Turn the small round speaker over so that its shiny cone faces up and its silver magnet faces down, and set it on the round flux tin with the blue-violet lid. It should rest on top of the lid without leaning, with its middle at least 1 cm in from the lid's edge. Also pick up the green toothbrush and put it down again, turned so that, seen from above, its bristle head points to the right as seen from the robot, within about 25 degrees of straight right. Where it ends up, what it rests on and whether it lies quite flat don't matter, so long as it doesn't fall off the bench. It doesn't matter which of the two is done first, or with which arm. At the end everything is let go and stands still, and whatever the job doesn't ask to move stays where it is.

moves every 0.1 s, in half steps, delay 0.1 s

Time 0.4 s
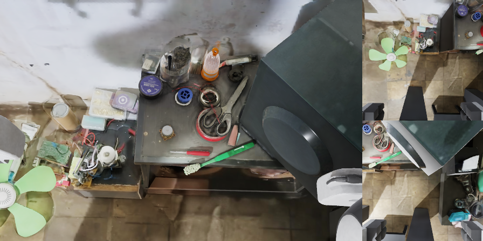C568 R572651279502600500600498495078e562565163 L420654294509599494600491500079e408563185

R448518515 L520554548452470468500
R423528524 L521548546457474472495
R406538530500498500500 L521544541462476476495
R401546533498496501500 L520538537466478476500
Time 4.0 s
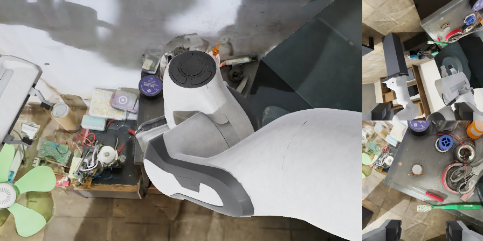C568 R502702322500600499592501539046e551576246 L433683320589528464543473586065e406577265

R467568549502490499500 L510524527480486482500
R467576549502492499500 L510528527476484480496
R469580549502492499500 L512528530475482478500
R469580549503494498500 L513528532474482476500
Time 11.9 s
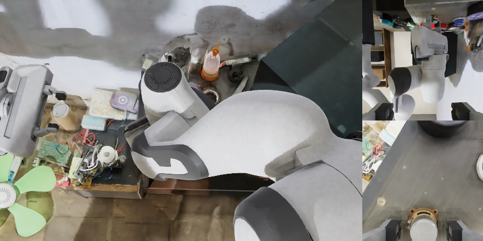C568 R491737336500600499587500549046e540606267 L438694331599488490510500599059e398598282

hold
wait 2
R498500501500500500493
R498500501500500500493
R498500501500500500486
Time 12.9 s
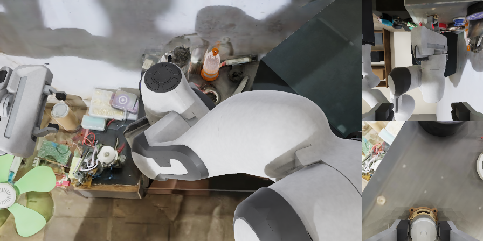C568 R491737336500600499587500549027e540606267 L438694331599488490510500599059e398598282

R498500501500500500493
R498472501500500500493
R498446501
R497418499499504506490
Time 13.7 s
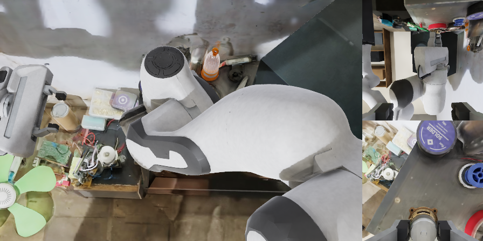C568 R489723338496600500589504546027e543598264 L438694331599488490510500599059e398598282

R491426485488522538490
R485424488490522544490
R478422490491524546490 L515494502500500488500
R472422489492526545490 L532486506501500478500
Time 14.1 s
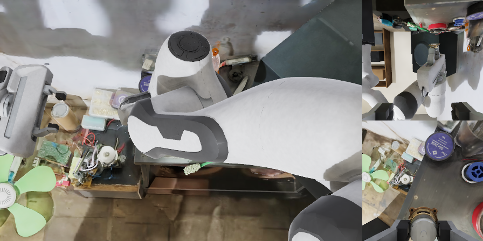C568 R487711337477597496591523535027e551592262 L438694331599488490510500599059e398598282

R466424490492526545490 L548478510499498468500
R459426490492526545490 L557478512499498461500
R454428491493526546490 L557480512499498456500
R454428493493526546490 L552484512499498453500
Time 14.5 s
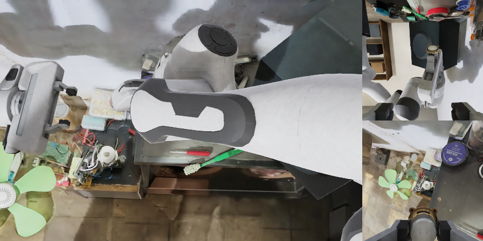C568 R482702336457590495588543523027e560589261 L444690332597479490510498599059e399598282

R455428495493526546490 L548484513498496452505
R455430500493528546490 L545484517500496451505
R453434503493528546490 L541482517499498453505
R455440507492526545490 L537484517502498457500
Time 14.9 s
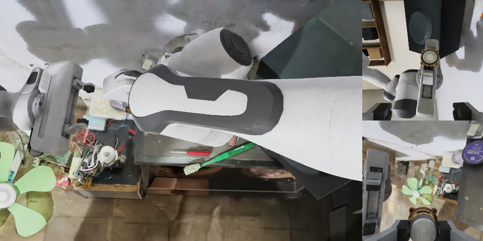C568 R474689334437577500577563508027e568588260 L455684331590458492508497600063e400602284

R463452509494520536490 L525488518501500464500
R465452512494520536490 L525488518500500474500
R466450514495520538490 L527484516500500481500
R474458516497516530490 L521486515501498486500
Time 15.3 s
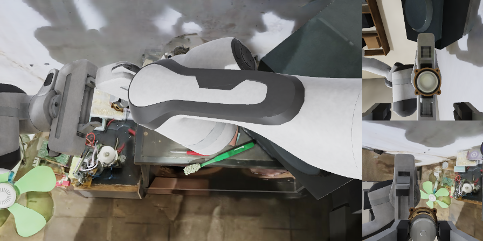C568 R469683332425566504566575498027e575591261 L462681331584447492507496600064e400605286

R486470516499510522490 L516488514501498490500
R494480518499506514490 L509490511500500493500
R499482517500506512490 L508492509500500493500
R499482517502504511490 L506492510
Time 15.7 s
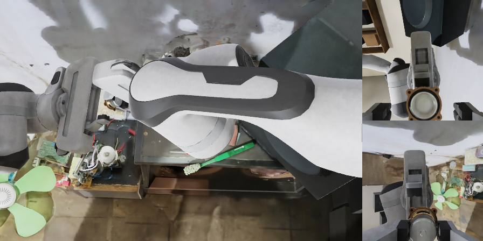C568 R467681332421561506561579495027e578594263 L465679332583444492507495600064e401605286

R497480518502504511490 L504494510
R498484515501504509490 L501496509
R498490513500502507490 L499498510
R499496510 L499498510
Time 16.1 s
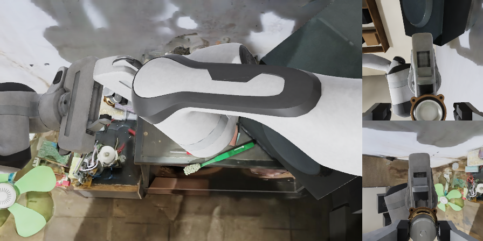C568 R467678333419559507558581494027e580595264 L466678332582444491507495600064e401605286

R497500507 L499498510
R497502502 L498498508
R496500500 L498500508
L497500507
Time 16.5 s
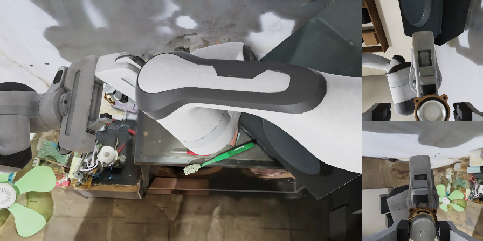C568 R467678335418557508556582494027e581597264 L466678332582443492506495600064e401605286

L499502506
L498504504
L499506503
L498506501
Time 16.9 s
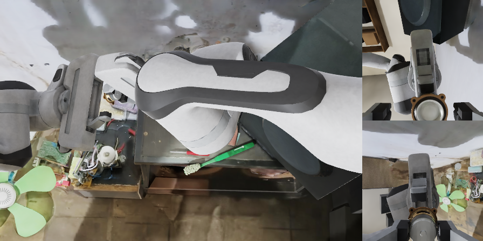C568 R467678334418557508556582494027e581597264 L466677333582443491506494600064e401606286

L498506501
L498504501
hold
R503502501
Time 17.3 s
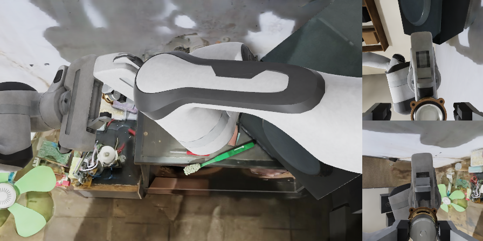C568 R466678334418557508556582494027e581597265 L466678333581442492506495600064e401607287

R504502500
R503502501
hold
hold
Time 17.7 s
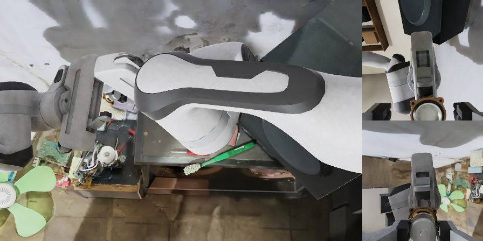C568 R466678335418557508557582494027e581597265 L466678333581442492507495600064e401607287

hold
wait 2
L502498503492506502494
L504498510485510502494
L504498510487510501489
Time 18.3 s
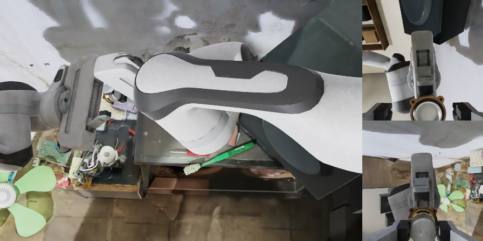C568 R466678335418557508557582494027e581597265 L466678333581442492508497600058e401607287

L504498510491506501500
L502500508496502500495
L501502506
L500502504
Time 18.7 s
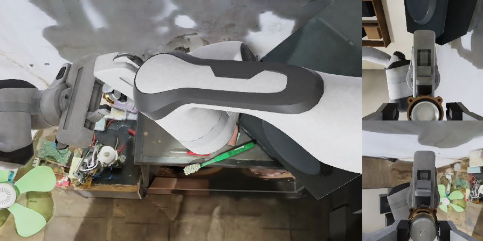C568 R466678335418557508557582494027e581596264 L466677334581442491512502599048e401607287

L500504504
L502504503
L502504503500498500494
L502504503500500500494
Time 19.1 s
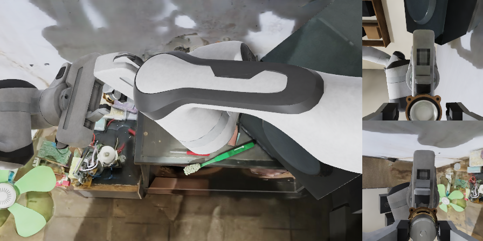C568 R466678335418557507557582494027e581596264 L466677334581442491512502599047e401607287

L501504502500500500489
L503502501501500502489
L503502501501500502494
L502502499501500502489
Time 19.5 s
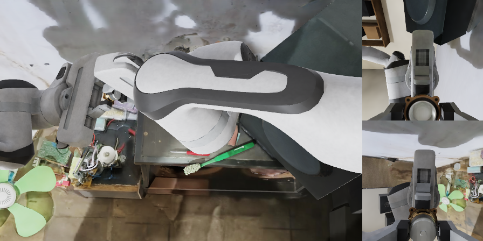C568 R466678335418557507557582494027e581596264 L466678335581442492512502599034e401607287

L502500499501500502494
L502500499501500502494
L502500499501500502494
L502500499501500502504
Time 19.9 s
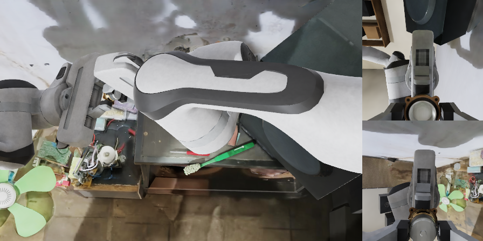C568 R466678335418557507557582494027e581596264 L466678335581442492512502599034e401607287

L502500499
L502500499
R501500497500500500529 L502500499
R501500497500500500529 L502500499
R501500497500500500522
hold
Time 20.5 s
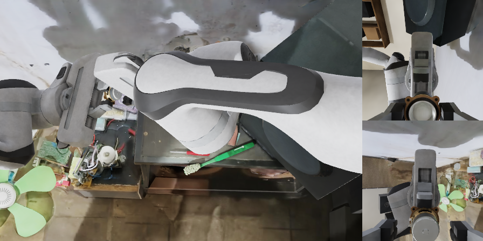C568 R466678335418557507557582494056e581596264 L466678335581442492512502599034e401607287

L499496498
L499496498
L499496498
L499496498
L499498498
R522484498 L489512509499500503500
R545468496 L481528519500500507500
R569456486 L481534523497498518500
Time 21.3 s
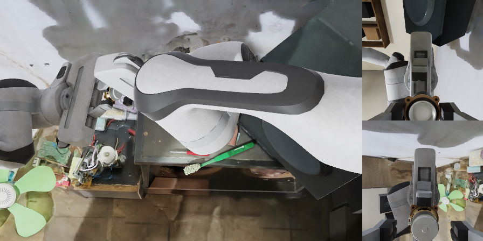C568 R467678334418557508557582494056e582595263 L466678335582443492511502599034e401607287

R586450475 L486540527493496528500
R588452467 L493536523491496531500
R588460455499500487500 L500528523490496537500
R585468447499500475500 L505520523490496541500
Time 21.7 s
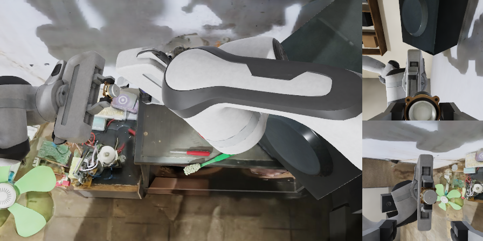C568 R477672333418557508557582494056e589591258 L464683339587450495508504600034e401607287

R573474448497500469500 L505510520489496540500
R573474443496502463500 L507504519489494540500
R574474440495502458500 L506504517489492542500
R570476443496502460500 L505506511489492540500
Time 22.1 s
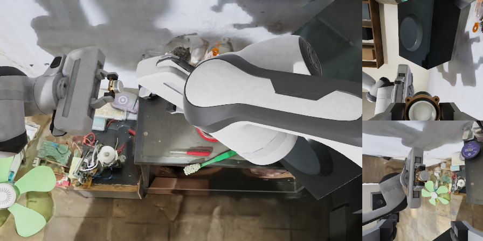C568 R489667325426567506566574493056e589578244 L466687343595469497506509599034e403603285

R575478442498502459500 L504506510487492541500
R579480442498502459500 L504508510487490541500
R572484449497504462500 L502506508488490538500
R574486449496504460500 L502506508488488538500
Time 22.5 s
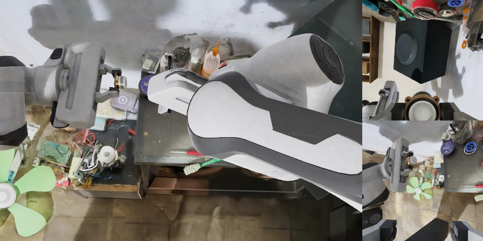C568 R498664318438578505578562493056e582566229 L468689347599486499503512599034e407597282

R576486451496502460500 L502508508488488538500
R568480458498502466500 L501508506487488536500
R566466459499500472500 L501508506488488538500
R564454456501500476500 L501508509489488540500
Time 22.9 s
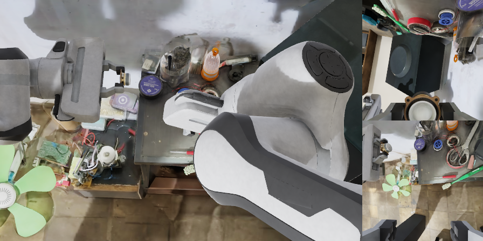C568 R512665308462592502592538490056e577561214 L470692350600506503496516599034e411592279

R555446456502498480500 L500508507490490537500
R555440452503498482500 L500508507488490538500
R557436448503498482500 L499512506487490541500
R550440455503498486500 L497512502490492537500
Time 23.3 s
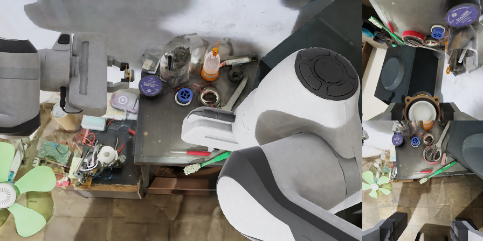C568 R523664301481598500597519489056e582560207 L472694354597524507489518598034e416588276

R550440455504498483500 L497514502489492542500
R552442454503496482500 L496518505487492548500
R548446456503498482500 L496520509488492552500
R542448462505498485500 L499520514487492555500
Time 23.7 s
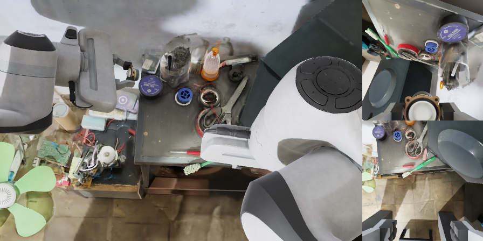C568 R531661294493600497599506489056e588561199 L473697356591541509482519596034e420586274

R525454475507498493500 L500522519488492557500
R509460488507496500500 L499524522488490557500
R498464497508496505500 L498526520490490556500
R494468501507498507500 L498530520489490554500
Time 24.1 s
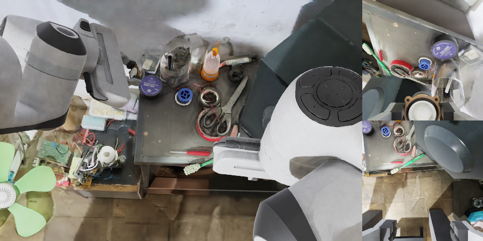C568 R537658289503600496599497489056e592562194 L475701358575565508473519594034e428585271

R493468504507498507500 L496534521490490553500
R493468504507498507500 L496542524491488555500
R495470503507498507500 L495548526491488555500
R498476504506498506500 L498554527490488556500
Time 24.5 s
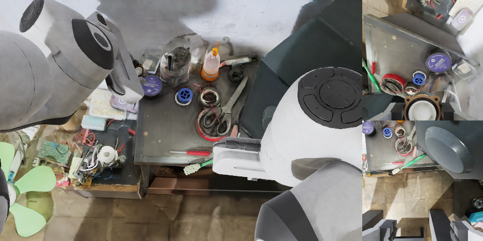C568 R537657289502600497599497489056e592563193 L477703359555583507465515592034e435585269

R499484503 L498556527491490557500
R500494500 L497556530492490556500
L497554530492490556500
R500508500 L496552528492490556500
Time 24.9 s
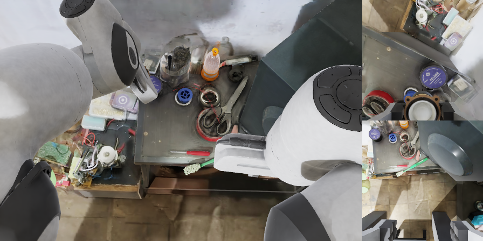C568 R536653290499600500599501489056e595564191 L479710361526596503457509590034e447591268

R500508500 L498556527493492546500
R500508500 L499556529495492534500
R499506503 L496554528499494524500
R499504503 L490544525499496517500
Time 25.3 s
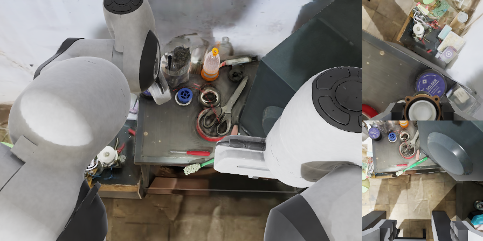C568 R536654289499600500599501490056e596564191 L481716363507600500453503588034e456599267

R500504504 L486536523498496513500
R500504504 L488528519499498510500
R500504504 L490524518498498508500
R500502504 L490522518500498507500
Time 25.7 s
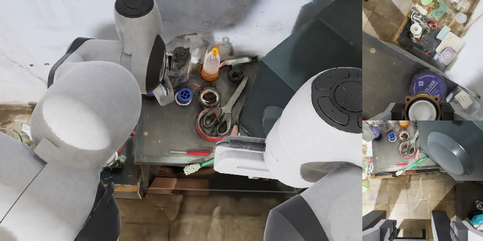C568 R536654289499600500599501490056e595564191 L482721365503600500453501588034e459604269

R500502504 L489524516500496507500
R499500506 L489526516500496507500
R499498506 L488524515500496507500
R499498506 L488518515499496506500
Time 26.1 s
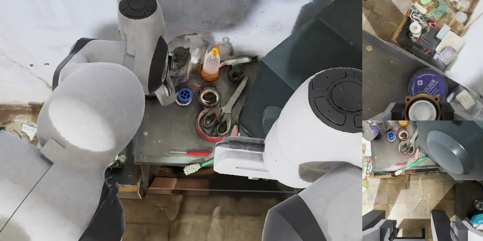C568 R537654289500600499599500490056e595564191 L483723365502600500453501588034e459606269

R499496506 L487514513499496506500
R498496504 L487510513499496506500
L486508511
L485508509
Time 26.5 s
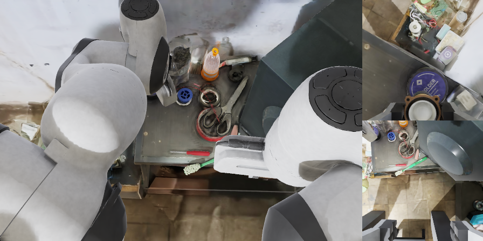C568 R537654289500600500599500490056e595564191 L483724366502600500452501588034e460608270

L485508509
L488506507
L496504505
hold
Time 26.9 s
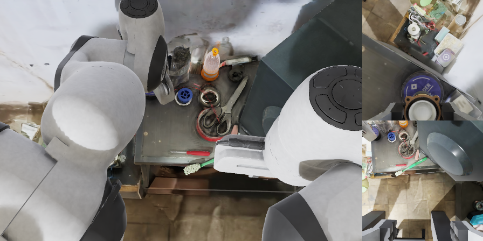C568 R537654290500600500599500490056e595564191 L481725367500600500451500587034e460609271

hold
hold
hold
hold
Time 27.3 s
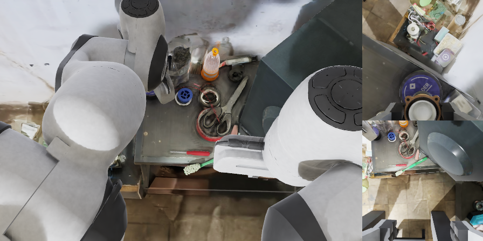C568 R536654290500600500600500490056e595564191 L481726367500600500451500587034e460609271

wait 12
L498506497
L497514495
L497520495
L500526496
L501526497
L502526499
L504522502
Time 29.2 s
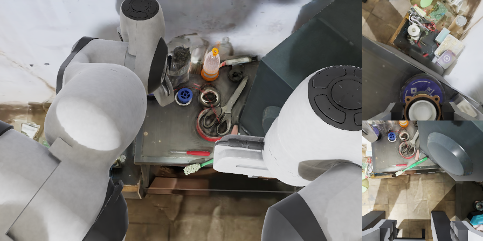C568 R536654290500600500600500490056e595564191 L480727366499600499451500587034e460610271

L507518503
L508514505
L509512506
L509512506504500495517
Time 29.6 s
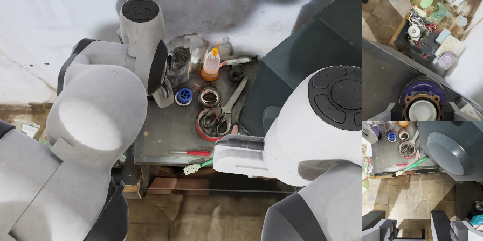C568 R536654290500600500600500490056e595564191 L480729366498600498451501587034e460611271

L509512506504500495517
L506510506502500496512
L502508503
L500506504
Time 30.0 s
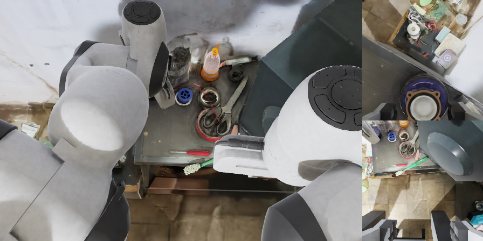C568 R536654290500600500600500490056e595564191 L481729366499600500451500587051e460611271

L500502504
L503500505
L503498505
L506470501
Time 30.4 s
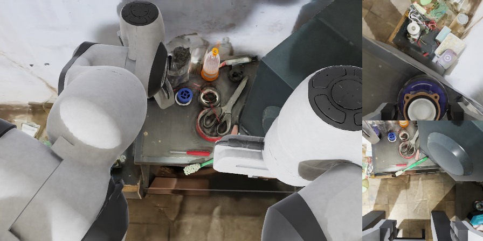C568 R536654290500600500600500490056e595564191 L481730366500600500450500587050e460611272

L505444497
R514500496 L511428472
R529500494 L514416447
R541500491 L516414422497504502500
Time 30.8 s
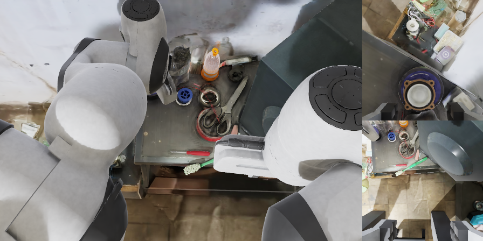C568 R537654290500600500599500490056e595564191 L483726368501600502451499587050e460609271

R554498485 L517436398496504505500
R566496481 L516460382494504506500
R572496472 L514478374496504505500
R559494470 L502486400499502506500
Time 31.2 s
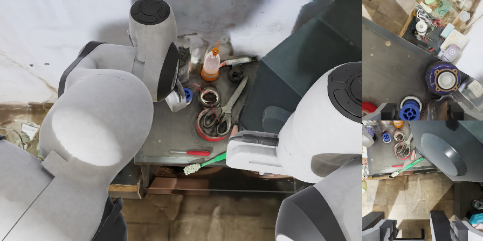C568 R542655291500600499599500488056e596564190 L489719358502600501453500589050e461602265

R556494468502494499500 L502490400499502506494
R553494467502494499500 L505490398498504504494
R554494469502494499500 L513490391
R546496472502494499500 L509488408
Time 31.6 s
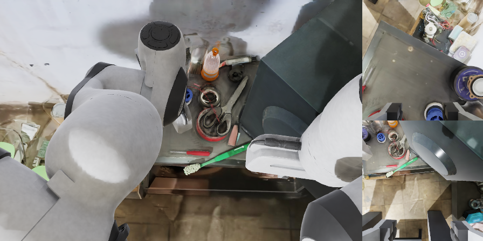C568 R549655289500600499599500487056e599566186 L492721347501600501456500590042e464598259

R543496471502494499500 L513488403498502501500
R542496472502494499500 L512488398498504501500
R542498472502494499500 L516490389
R536498475502494499500 L509486405
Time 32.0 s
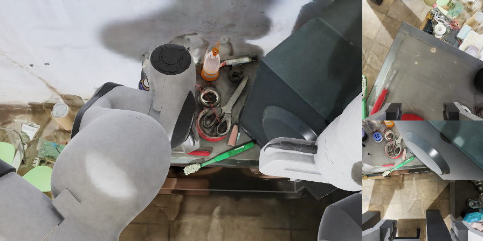C568 R553654288500600499599500487056e601568184 L497722336500600501458500591042e465595254

R527498476502494499500 L512494406498502501496
R521496477502494499500 L514500404
R517496478502494499500 L515504406498502501500
R518496480501494497500 L514514416
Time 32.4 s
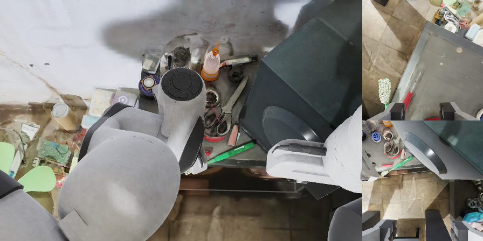C568 R555654287499600499599501488056e603569182 L501725326500600500460499592036e467593250

R515496482 L513516429
R509496488 L508516444
R503496493 L502516454
L496512467
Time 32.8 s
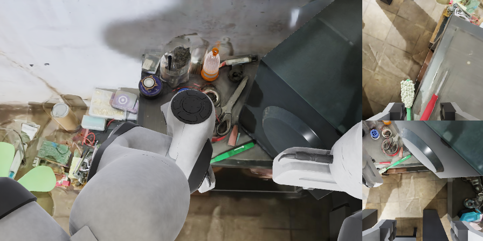C568 R557654285500600499599500490056e605570179 L505728317500600500461500592036e469593247

L495514473
Re501500506 L495516477
Re501500506 L497518476
L498520478
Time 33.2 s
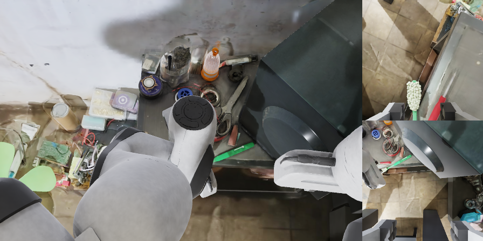C568 R558654285499600499600501490056e606571178 L506729316501600499461501592036e469594247

R497502502 L501522478
R495502503 L502522480
R497502502 L499516484
R498502504 L500510488
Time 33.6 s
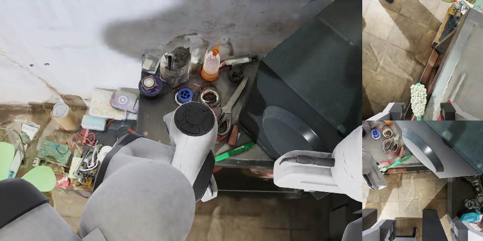C568 R557654284500600499600500491056e606571178 L506732314500600499461501592036e470595247

R500500504 L499506491
R502500503 L499502491
R502500503 L499502491
R502498503 L499502491
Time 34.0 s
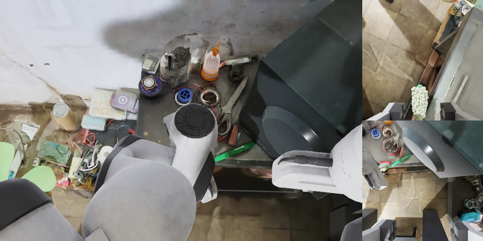C568 R557654284500600499600500490056e606571179 L506733313500600499461501592036e470595247

R500498504 L499502491
L499502494
L497502495
L494500499
